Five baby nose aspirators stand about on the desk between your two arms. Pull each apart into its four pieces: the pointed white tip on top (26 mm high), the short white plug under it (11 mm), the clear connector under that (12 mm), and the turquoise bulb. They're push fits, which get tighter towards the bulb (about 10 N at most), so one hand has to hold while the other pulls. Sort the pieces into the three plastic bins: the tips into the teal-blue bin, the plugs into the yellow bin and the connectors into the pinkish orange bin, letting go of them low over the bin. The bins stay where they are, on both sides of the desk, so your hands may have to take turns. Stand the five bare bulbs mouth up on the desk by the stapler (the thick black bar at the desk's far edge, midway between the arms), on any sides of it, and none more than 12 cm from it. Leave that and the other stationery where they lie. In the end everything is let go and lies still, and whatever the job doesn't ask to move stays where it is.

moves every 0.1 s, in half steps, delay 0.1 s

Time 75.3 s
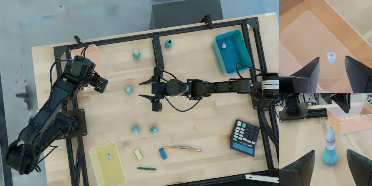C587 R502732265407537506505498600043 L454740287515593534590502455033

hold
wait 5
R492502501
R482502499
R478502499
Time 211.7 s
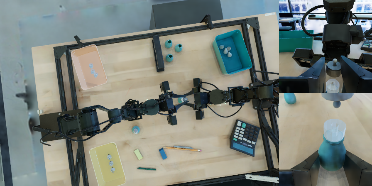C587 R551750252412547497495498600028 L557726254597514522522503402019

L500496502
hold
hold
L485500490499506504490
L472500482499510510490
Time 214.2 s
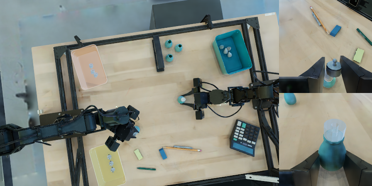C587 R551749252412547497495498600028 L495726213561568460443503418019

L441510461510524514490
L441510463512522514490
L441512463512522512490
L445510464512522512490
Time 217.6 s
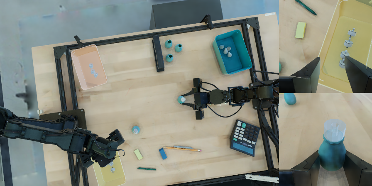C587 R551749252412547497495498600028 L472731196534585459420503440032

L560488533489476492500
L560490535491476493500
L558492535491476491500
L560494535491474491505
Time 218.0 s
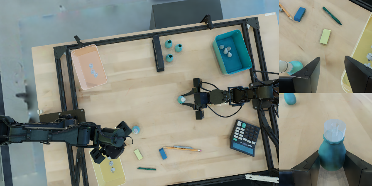C587 R551749252412547497495498600028 L485729202546579460431503427032

L557496537491474491505
L557498539491474491500
L557498539492474489500
L555500540492476489500
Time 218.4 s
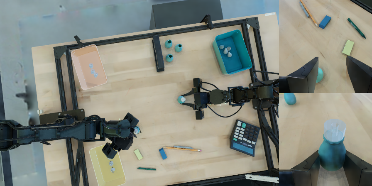C587 R551749252412547497495498600028 L497728210558573465446503416037

L554500542494476489500
L554500542494474487500
L555502540494474487500
L554502542494474487500
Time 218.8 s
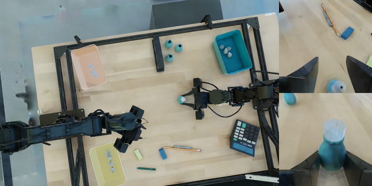C587 R551749252412547497495498600028 L509728218570566473462503408037

L554500542496474487500
L554500542496474487500
L554502544496474487500
L554502544498476488500
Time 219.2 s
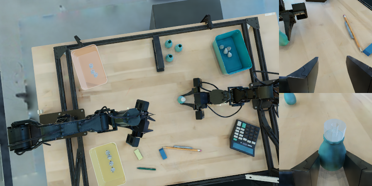C587 R551749252412547497495498600028 L521728226579559485479503402037

L554504546498476488500
L552506548498474488500
L549510550498474486500
L547510549500474486500
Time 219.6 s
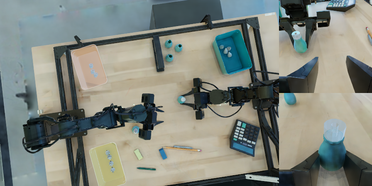C587 R551749252412547497495498600028 L533730237586551500498503400037

L547510549500476486500
L545514549500476488505
L543518551500476488505
L546520545499480490500
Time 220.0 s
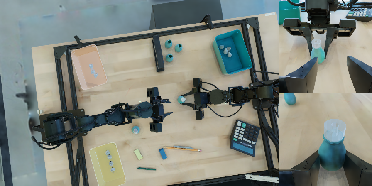C587 R551749252412547497495498600028 L542733246589544513513503401041

L551520538501484492500
L553520526501492496500
L552518518
L541508512500500500495
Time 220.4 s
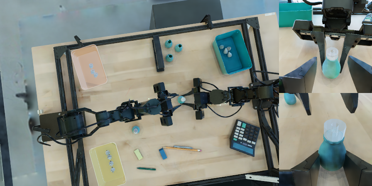C587 R551749252412547497495498600028 L553737253589541520521504402041

L533500507500500500495
L519502505500500500468
L508502503500500500471
L502502500500500500483
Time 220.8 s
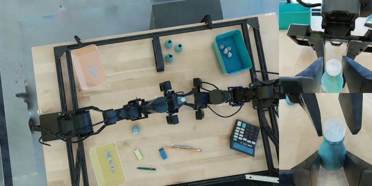C587 R551749252412547497495498600028 L557737254589541520520503402019

L502500500500498500490
L500502500500500500490
L502500500500500500490
L500492500
L500482502
L498474500
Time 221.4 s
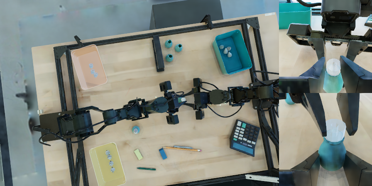C587 R551749252411546497495498600028 L557737254589542520521504402019

L500468500
L500466500
R504508501 L502462500
R504508501 L504470501
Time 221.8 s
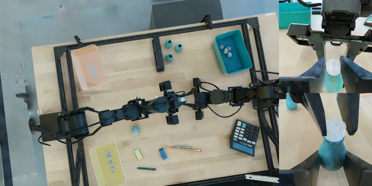C587 R550747252410544496495498600028 L556734253587544520520503402019

R506510501 L504478501
L500494500
hold
hold
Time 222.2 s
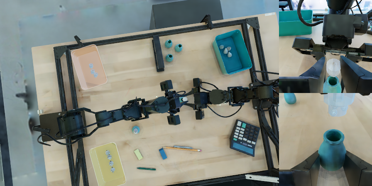C587 R551750252412547496495498600028 L557729254589541520521504402019

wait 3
L483498504498494502490
L466500509497488506490
L448502512497482510490
L437506517496478512490
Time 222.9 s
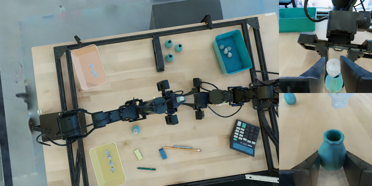C587 R551749253412547496495498600028 L551729255586544526527503404019

L431504516494476511490
L431502516494476511490
L431504516494476511490
L431504518494476511490
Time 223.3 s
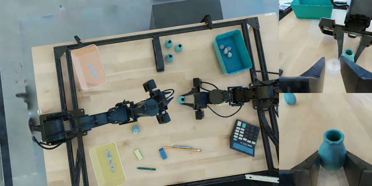C587 R551749252412547496495498600028 L536730260575553539544503410019

L431504518494476511490
L431504516494476511490
L431504516493476509490
L429506518493476509490
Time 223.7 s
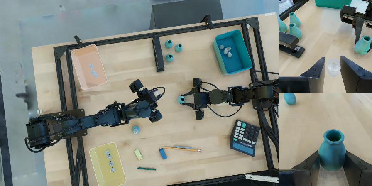C587 R551749252412547496495498600028 L524730263565559547557503418019

L431502516493476509490
L431504516492476511490
L431504516490476511490
L431504516491476509490
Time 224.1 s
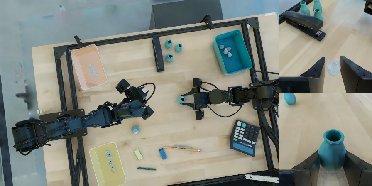C587 R551749252412547496495498600028 L511731267553566554569503428019

L429502516491476509490
L431504514491476507490
L431504516489476506490
L431502516489476506490
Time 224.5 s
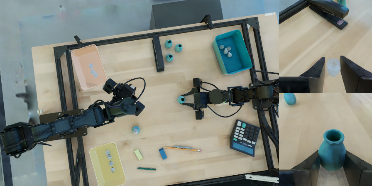C587 R551749252412547496495498600028 L495731272538573557582502442019

L431500514491476507490
L431502514489476506490
L431502516489476506490
L431502516489476506490
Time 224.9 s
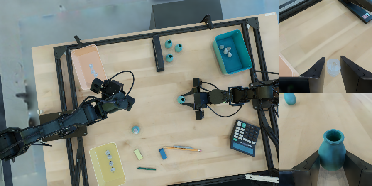C587 R551749252412547496495498600028 L483731275526578557589503455019

L433500514489476504490
L433502514487476504490
L431500514487476504490
L433500514490476502490
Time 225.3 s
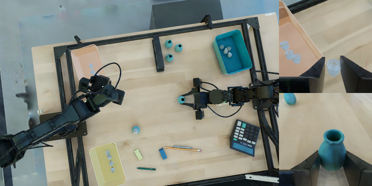C587 R551749252412547496495498600028 L469731278514583554596502471019

L435502515490478502490
L433506516488478502490
L441520518481480503490
L448532521479482503490
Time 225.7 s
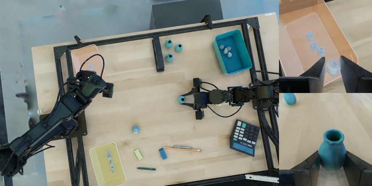C587 R551749252412547496495498600028 L454734283504589546599502488019

L469550522477488503490
L483558520478494501490
L496538512488500500490
L499530508490500501490
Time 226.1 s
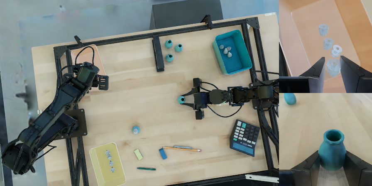C587 R551749252412547496495498600028 L451743286502594535600501492019

L501534510490500502490
L501526508492500501490
L502510502498500500515
L500504498500500500515
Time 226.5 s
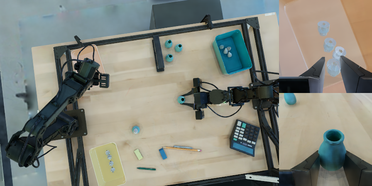C587 R551749252412547496495498600028 L451747287501595531600502492021

L500494498502500498512
L499482496504500499500
L499464492510500499500
L500452486512500500500
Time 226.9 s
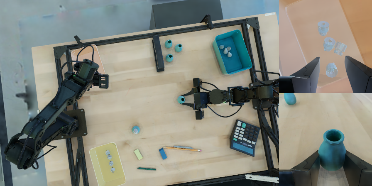C587 R551749252412547496495498600028 L451744286502594534600501491033

L501468492508500499500
L500490498
hold
hold
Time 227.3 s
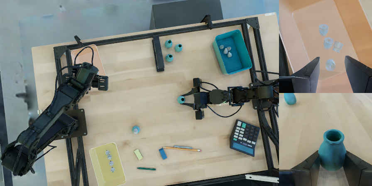C587 R551749252412547496495498600028 L451740285502593537600502492033

hold
R497500508500504500490
R495498519
R494496527500506502490
R496498528500508500490
R494498525500508500490
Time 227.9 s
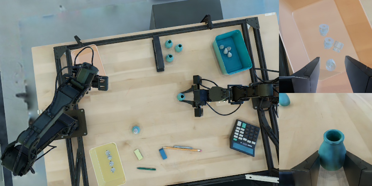C587 R550749257411546500499498600028 L451740285502593537600502492033

R492496527500508500490
R494496529500508500490
R494498527500506500490
R494496525500506500490
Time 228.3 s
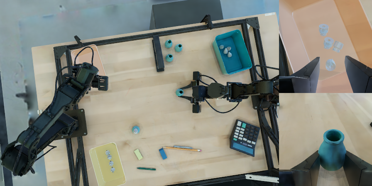C587 R548748263412547505505498600028 L451740285502593537600502492033

R494496527500508500490
R494496527500506500490
R494496529500506500490
R492496529500508500490
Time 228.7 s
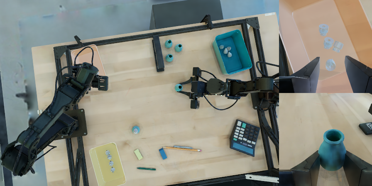C587 R547748268412547509510498600028 L451740285502593537600502492033

R492496527500508500490
R494496529500508500490
R494496529500506500490
R494496527500506500490
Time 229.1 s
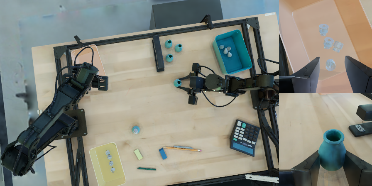C587 R545747274413547514515498599028 L451740285502593537600502492033

R494496527500508500490
R492496525500508500490
R494496527500506500490
R492500527500506500490
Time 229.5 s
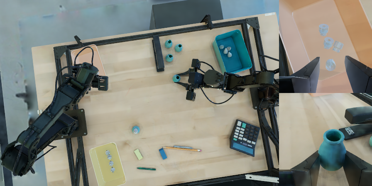C587 R544746279413546518519498598028 L451740285502593537600502492033

R490500529500506500490
R487506522500506500490
R483508520
R482514513
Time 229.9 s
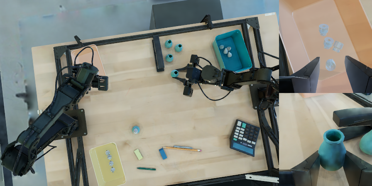C587 R541747284414546521523498597028 L451740285502593537600502492033

R480516511
R485520506
R487520504
R492514501500502500516
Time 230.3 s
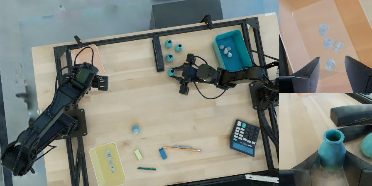C587 R538751286414547522523498597028 L451740285502593537600502492033

R496506499500502500516
R500502500500500500512
hold
R500492500
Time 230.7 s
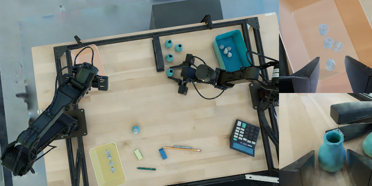C587 R538751286414546522524498597043 L451740285502593537600502492033

R502482498
R502474498
R504474499
R504474499
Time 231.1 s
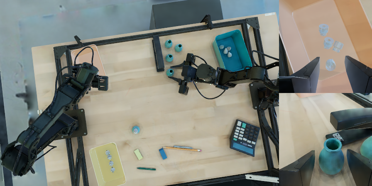C587 R538747286414546522524498597043 L451740285502593537600502492033

R504476499
R504474499
R504474501
R502474500
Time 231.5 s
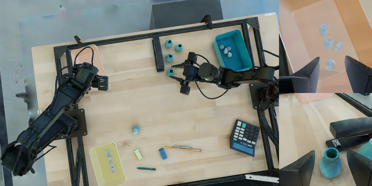C587 R538742286414547522524498597043 L451740285502593537600502492033

R502474498
R502470498
R502470498
R502482500
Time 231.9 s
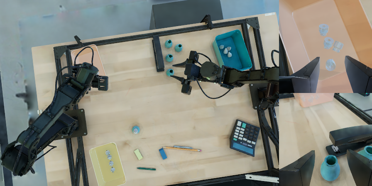C587 R539736286414547522524498597043 L451740285502593537600502492033

R500494500
hold
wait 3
R488498486500496500500
R455494449500486502500
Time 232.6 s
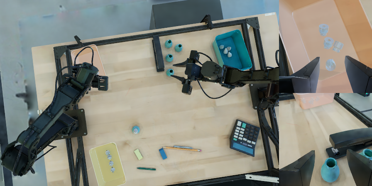C587 R538735285414546521523498597043 L451740285502593537600502492033

R416488397501474506500
R393486345501462508500
R393486306501456510500
R408488286499456510500
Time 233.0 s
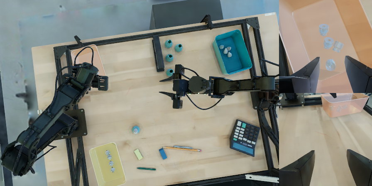C587 R520733257409542500499498600043 L451740285502593537600502492033

R432494290499458508500
R459498322499466506500
R480502388499480504500
R493500454500492502500
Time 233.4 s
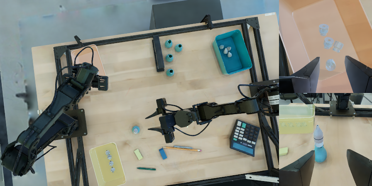C587 R511732221410537478475498597043 L451740285502593537600502492033

R497502493
hold
hold
hold
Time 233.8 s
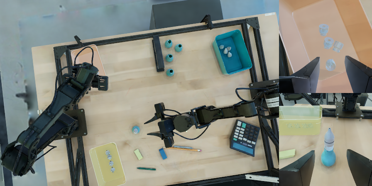C587 R510732221410537478475498597043 L451740285502593537600502492033

hold
R492502497
R484502496
R481502493
R479502493
R477502493
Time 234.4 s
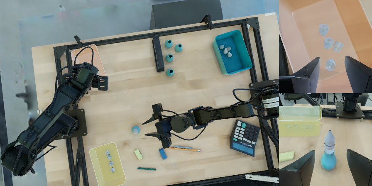C587 R507733220410537478475498597043 L451740285502593537600502492033

R477504493
R479502493498500500496
R479502495
R477498495500500500495
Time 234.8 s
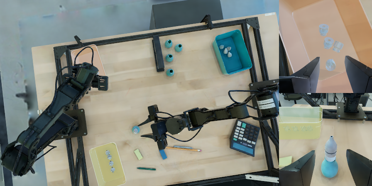C587 R502734218410537478475498597040 L451740285502593537600502492033

R479502495
R479500495
R479502495
R487502494500500500471
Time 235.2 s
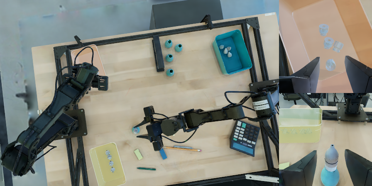C587 R498734217410537478475498597037 L451740285502593537600502492033

R492498497500500502471
R498502500500500500483 L504496503506508501500
R500502502500500500490 L508492503512514500500
R500500500500500500490 L511488506516520498500
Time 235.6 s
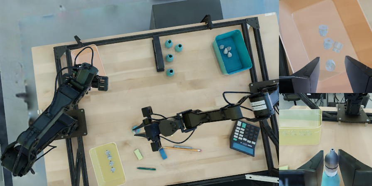C587 R497734217410537478475498597019 L452739285504591541599502487033

R500502500500500500490 L511488506516522498500
L509490505514518498500
R502496500 L513490506517520496505
R500488500 L517486509521524495505
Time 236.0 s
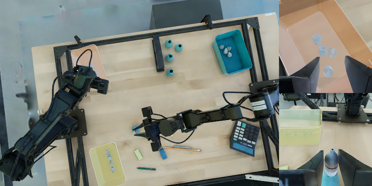C587 R497734217410537478475498597019 L454737286511586550597502475035

R502484500 L517484509523528493505
R500478500 L517484507522530491500
R500476498 L515488506519526493500
R500480500 L515486506519524493500
